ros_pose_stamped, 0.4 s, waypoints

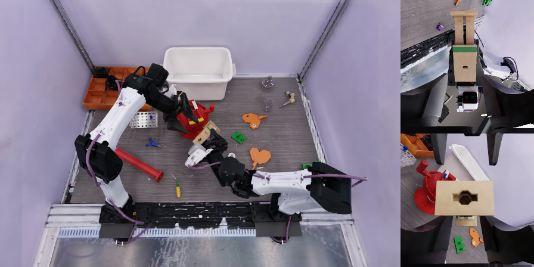R 238 -27 233, 89 44 4, 28 -62 73, 46. L 253 37 284, -13 -77 -63, 27 -64 72, 58. Camera -171 7 968, 49 -1 -87, -1 -100 0
right_pose: {position: {x: 0.2379, y: -0.0275, z: 0.2333}, orientation: {x: 0.554, y: 0.415, z: 0.710, w: 0.130}}
right_gripper: {position: 0.0460}
left_pose: {position: {x: 0.2532, y: 0.0368, z: 0.2843}, orientation: {x: 0.898, y: 0.097, z: -0.114, w: 0.414}}
left_gripper: {position: 0.0580}

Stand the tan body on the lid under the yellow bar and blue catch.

right_pose: {position: {x: 0.2378, y: -0.0280, z: 0.2347}, orientation: {x: 0.554, y: 0.412, z: 0.712, w: 0.129}}
right_gripper: {position: 0.0302}
left_pose: {position: {x: 0.2539, y: 0.0365, z: 0.2877}, orientation: {x: 0.898, y: 0.088, z: -0.121, w: 0.414}}
left_gripper: {position: 0.0578}
